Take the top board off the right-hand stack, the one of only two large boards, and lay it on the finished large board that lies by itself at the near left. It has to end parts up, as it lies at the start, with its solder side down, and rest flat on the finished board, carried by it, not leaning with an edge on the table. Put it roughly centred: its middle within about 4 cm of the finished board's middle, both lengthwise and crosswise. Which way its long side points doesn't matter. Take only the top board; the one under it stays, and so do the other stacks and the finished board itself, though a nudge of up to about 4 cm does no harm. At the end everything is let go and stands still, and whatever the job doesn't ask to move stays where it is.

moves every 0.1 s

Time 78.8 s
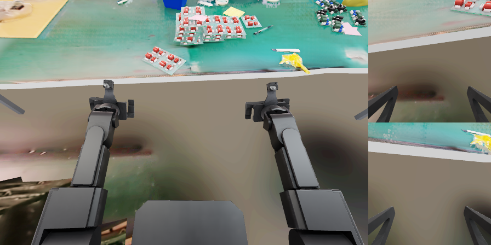C559 R574631351509554584599484499099e580605235 L433629353488554584599517504099e429605235

R501496505497500501495 L498498500 B500500498
R502493509493500502495 L495493500
R504478522491500503483 L491487501
R509468531488500503486 L486481501
R512460538486499503478 L480474502
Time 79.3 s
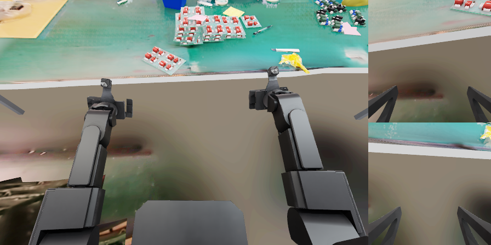C559 R573623358504570572599490504076e582602247 L431627352489556582599516503099e428605235

R513461538483500504485 L479472502
R513468535483501504479 L481472503503499502500
R511473532484500504487 L483472504503500501500
R510484522487500503488 L487477504
R510491516491501502495 L486479504503499502500
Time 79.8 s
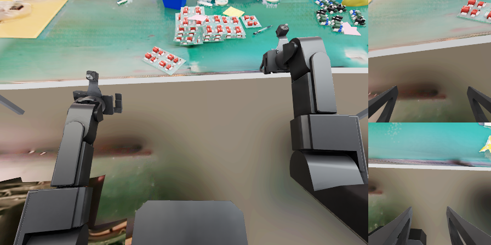C559 R576607373497585552600498508047e585591272 L425619352488555582599516503099e423603235

R506501505494501501500 L492485504
R505506500497501500500 L496489504
R504505499 L496490504
R504505499 L496491503
R504505498 L496491504
R504505498 L496490504
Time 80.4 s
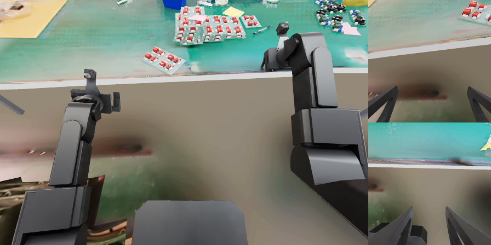C559 R577607374497587550600499507046e585589275 L424618352488555583599516504099e423603235

R503503499 L497492503
R502502499 L498496501
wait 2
B505500500
B510500500
B515501500
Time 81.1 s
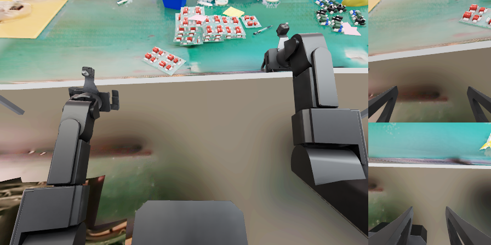C559 R577608374497587549600499507046e585589275 L423616353488554583599517504099e422603236

B518501500
B520501500
B520501500
B520501500
B520501500
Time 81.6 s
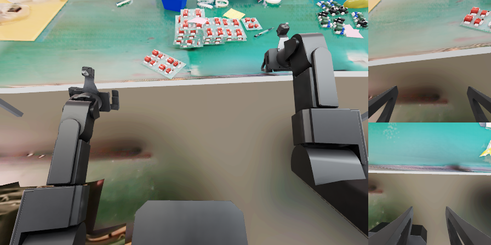C559 R577608374497587549600499507046e585589275 L423616353488554583599517504099e422603236

B520501500
B520501500
B520501500
B520502500
B520502500
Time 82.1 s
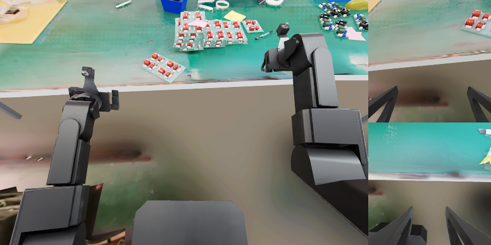C559 R577608374497587549600499507046e585589275 L423616353488554583599517504099e422603236

B520502500
B520502500
B520501500
B520501500
B520501500
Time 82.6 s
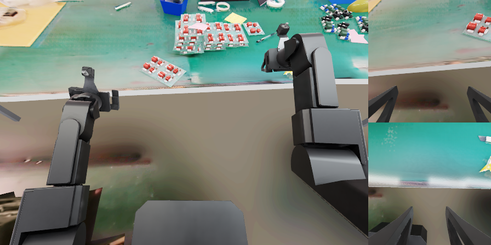C559 R577608374497587549600499507046e585589275 L423616353488554583599517504099e422603236

B520501500
B520501500
B520502500
B520502500
B520502500
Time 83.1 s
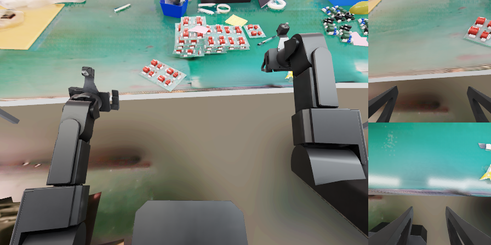C559 R577608374497587549600499507046e585589275 L423616353488554583599517504099e422603236

B520501500
B520501500
B520501500
B520501500
B520501500
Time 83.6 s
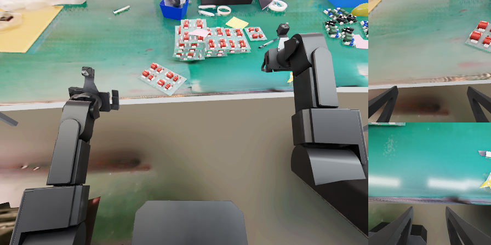C559 R577608374497587549600499507046e585589275 L423616353488554583599517504099e422603236

B520502500
B520502500
B520502500
B521502500
B521501500
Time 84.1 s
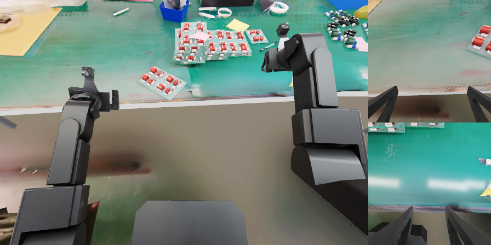C559 R577608374497587549600499507046e585589275 L423616353488554583599517504099e422603236

B521501500
B520501500
B520501500
B520501500
B520502500
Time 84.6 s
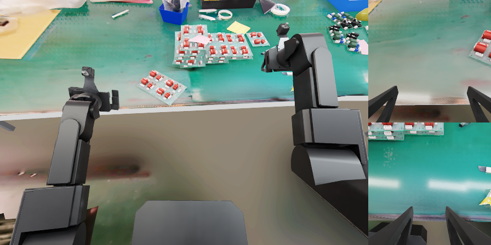C559 R577608374497587549600499507046e585589275 L423616353488554583599517504099e422603236

B520502500
B520502500
B520502500
B520501500
B520501500
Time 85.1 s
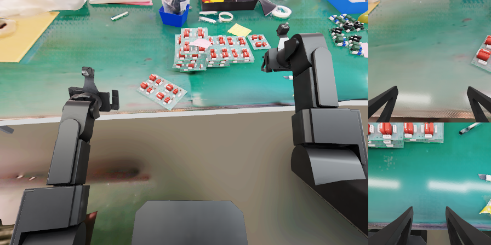C559 R577608374497587549600499507046e585589275 L423616353488554583599517504099e422603236

B520501500
B520501500
B520501500
B520502500
B520502500
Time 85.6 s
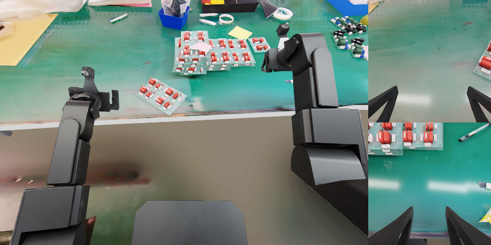C559 R577608374497587549600499507046e585589275 L423616353488554583599517504099e422603236

B520502500
B520501500
B520501500
B520501500
B520501500
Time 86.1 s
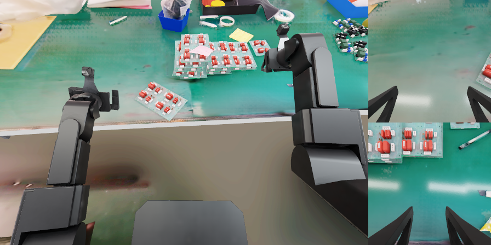C559 R577608374497587549600499507046e585589275 L423616353488554583599517504099e422603236

B520501500
B520502500
B520502500
B520502500
B520502500
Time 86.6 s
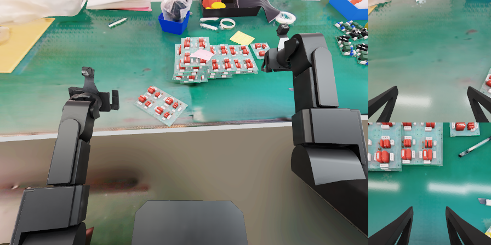C559 R577608374497587549600499507046e585589275 L423616353488554583599517504099e422603236

B520501500
B520501500
B520501500
B520501500
B521501500
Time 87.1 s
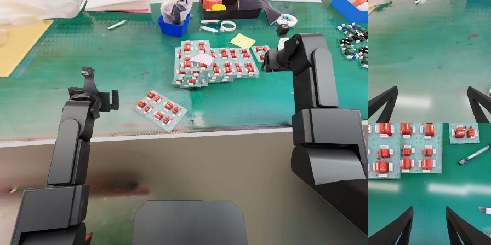C559 R577608374497587549600499507046e585589275 L423616353488554583599517504099e422603236

B521502500
B521502500
B520502500
B520501500
B520501500
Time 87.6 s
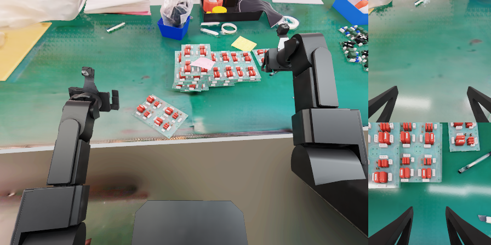C559 R577608374497587549600499507046e585589275 L423616353488554583599517504099e422603236

B520501500
B520501500
B520501500
B520502500
B520502500
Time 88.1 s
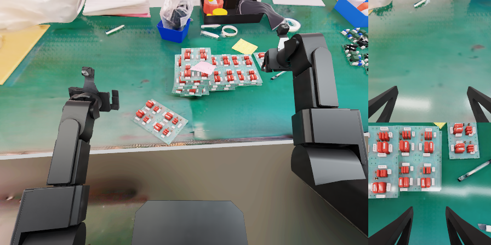C559 R577608374497587549600499507046e585589275 L423616353488554583599517504099e422603236

B520502500
B520502500
B520501500
B520501500
B520501500
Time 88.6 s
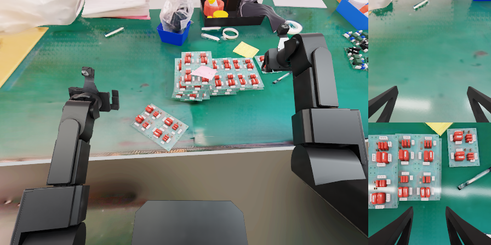C559 R577608374497587549600499507046e585589275 L423616353488554583599517504099e422603236

B520501500
B520501500
B520502500
B520502500
B520502500
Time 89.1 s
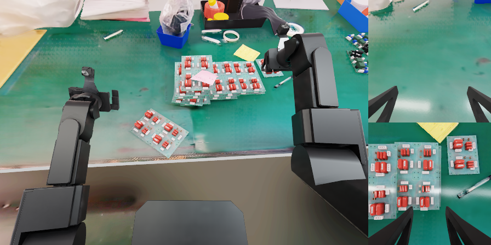C559 R577608374497587549600499507046e585589275 L423616353488554583599517504099e422603236

B520502500
B520501500
B520501500
B520501500
B520501500
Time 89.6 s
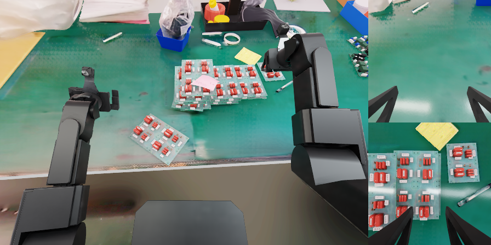C559 R577608374497587549600499507046e585589275 L423616353488554583599517504099e422603236

B520501500
B520502500
B515502500
B511501500
B506501500
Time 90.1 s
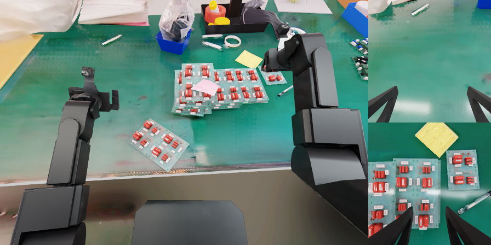C559 R577608374497587549600499507046e585589274 L423616353488554583599517504099e422603236

hold
hold
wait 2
R499506503
R499511505
R497522507
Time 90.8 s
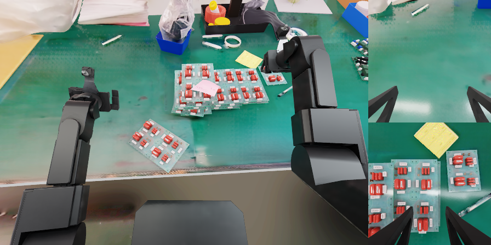C559 R578611375497587550600499506046e585589275 L423616353488554583599517504099e422603236

R496527510
R494531511498499501500
R491530512
R490524510
R490518507
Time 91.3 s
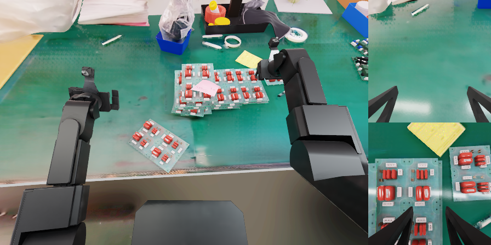C559 R578624379497587549600500506046e584588277 L423616353488554583599517504099e422603236

R492508505
R493501503
R493498503
R492497504
R493497503
R493497503
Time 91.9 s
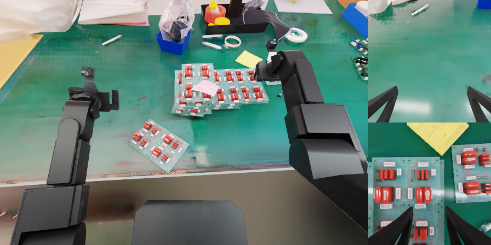C559 R578625380497587549600500506046e584587278 L423616353488554583599517504099e422603236

R494498503
R497499502
hold
hold
hold
R499505503
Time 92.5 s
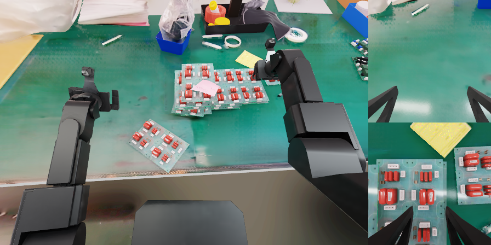C559 R577625381497587549600500507046e583587279 L423616353488554583599517504099e422603236

R497509505
R497508503
R497507503
R499506504
R498506504499499500500
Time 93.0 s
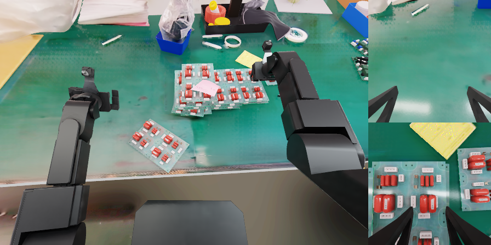C559 R576628383496587549600500507046e583586281 L423616353488554583599517504099e422603236

R498506503
R499506503
R499507502
R499506502
R499504500
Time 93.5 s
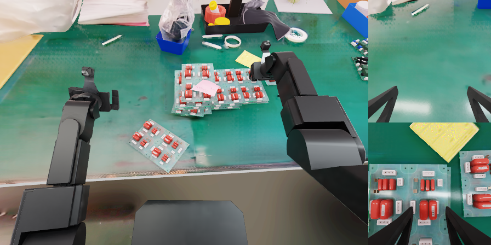C559 R576630385496587549600500508046e582584283 L423616353488554583599517504099e422603236

R499505498
R499504498
R499505497
R499505497
R499504497
R499504498
R499503499
R499503498
R499503498
R499503499
R499503499
R500503498
R500503498
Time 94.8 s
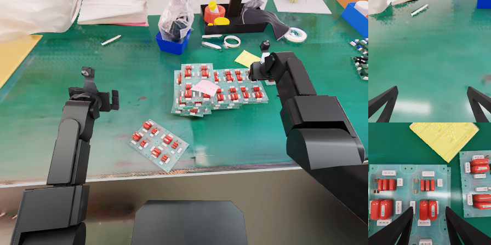C559 R575630385496587549600500508046e582584283 L423616353488554583599517504099e422603236

R501502498
R501502499
R501502499
R501502498499500500460
R501502499499500500460
R506502499500501500469
R504502498500501500478
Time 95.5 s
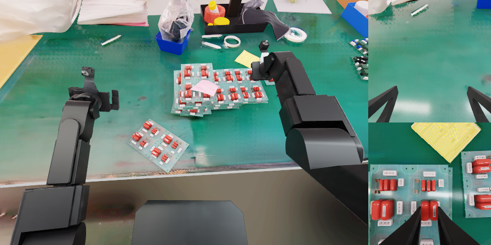C559 R574630385496587549600500508022e582584283 L423616353488554583599517504099e422603236

R504502498500501500478
R503502498500500500478
R509500499
R515498499
R520497500
R528496501
R533495501
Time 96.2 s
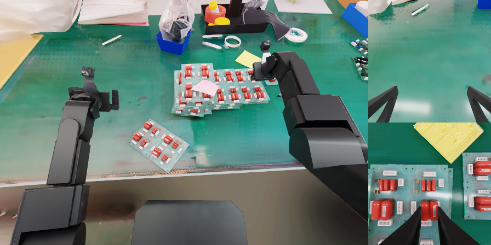C559 R576630385493587549599501512022e584583283 L423616353488554583599517504099e422603236

R537494500500504499490
R536490497500504499490
R533485494500503498490
R524474490502502499490
R515464487504501499490
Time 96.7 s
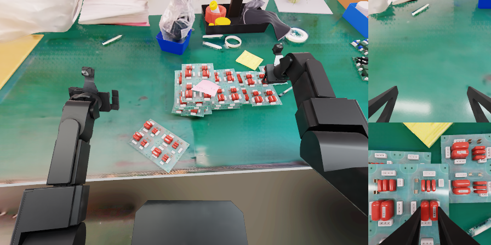C559 R587630378495590542600502509022e589584280 L423616353488554583599517504099e422603236

R509454491507500499490
R505444496509500499490
R505452504509501498490
R505465510509501499490
R505478508506500499490
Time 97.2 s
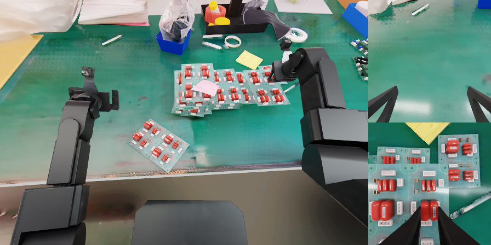C559 R587620373495590544600501509022e590588274 L423616353488554583599517504099e422603236

R505480507505500499490
R506481507505501499490
R506480507505501499490
R504484506504500499490
R503489505
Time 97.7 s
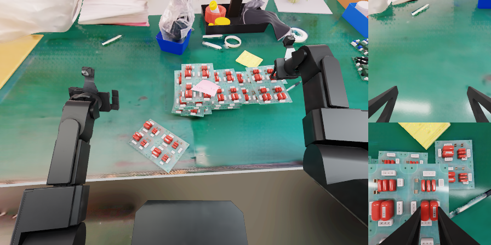C559 R588618374496588547600500509022e591587273 L423616353488554583599517504099e422603236

R501493504
R500494504
R500494503
R500495503
R500497502
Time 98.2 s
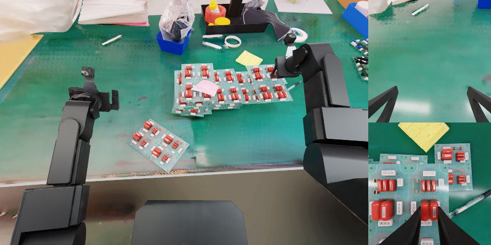C559 R588616375496588548600500509022e591587274 L423616353488554583599517504099e422603236

hold
hold
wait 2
R498501491
R497501482500498500490
R494503466500496500490
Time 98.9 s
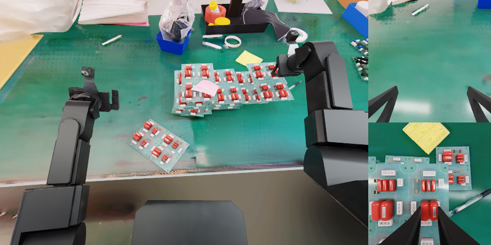C559 R587613372495587549599500510022e592589270 L423616353488554583599517504099e422603236

R493509452498495500490
R488507444500492499490
R484502442501491499490
R480500440501490499490e515512446
R476500441501488499490e518506448
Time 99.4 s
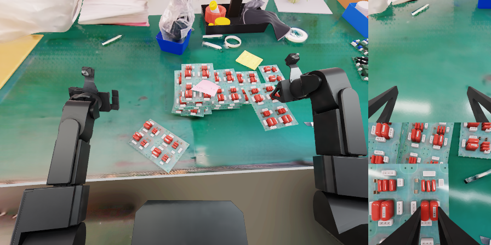C559 R580615345486587547597502524022e595597248 L423616353488554583599517504099e422603236

R472501442501486497490
R463502445501486499490
R454502449500485500490e509500465
R450502452499485500490e510497472
R449502457500484498490
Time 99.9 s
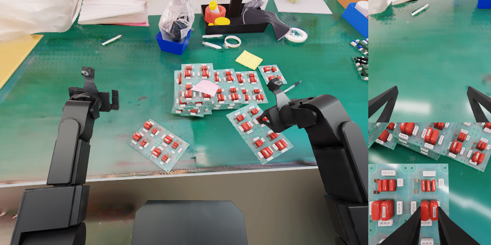C559 R561615321478587543588499547022e600598232 L423616353488554583599517504099e422603236

R445502462500486500490
R438503468499486501490e492505500
R431503474499485502490e489505510
R434502480500484500490
R434498491500487502490
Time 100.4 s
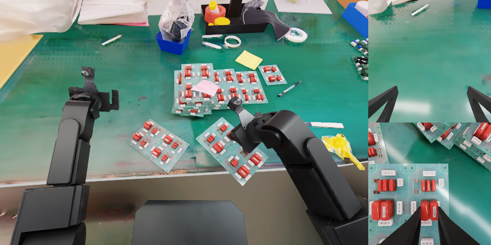C559 R534616309470588536575499566022e595600234 L423616353488554583599517504099e422603236

R429497497500488503490
R430501500500488502490e468507537
R433506504499489501490e470503541
R437508507499490499490
R434508510497493500490
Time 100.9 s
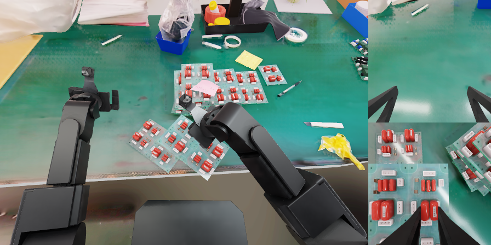C559 R502615312462587532561498579022e578603251 L423616353488554583599517504099e422603236

R432508511497495500490
R437512518498498500490e455494536
R440517519e459490536
R456526515498498497490
R466532509497499498490
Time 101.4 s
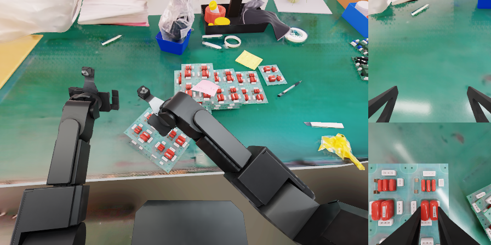C559 R476619322459586531559499581022e560600266 L423616353488554583599517504099e422603236

R482534500497499498490
R492530498497500497490e498497506
R496522497e502497507
R498517498
R502514499
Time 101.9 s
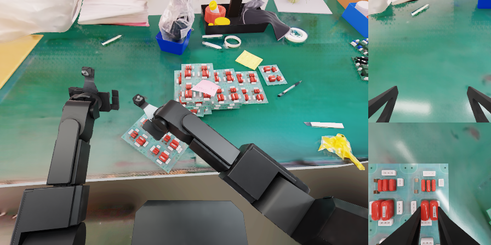C559 R472628322460587529559500581022e557599268 L423616353488554583599517504099e422603236

R502510498
R500507498499500499524
R500506498499500499524
R501507497499500499521
R500506497
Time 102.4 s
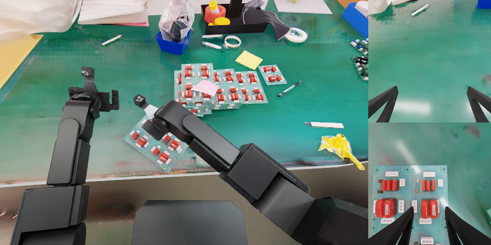C559 R472628322460587529559500581044e558599268 L423616353488554583599517504099e422603236

R501506497
R500506497
R500504498
R500488498
R501473497
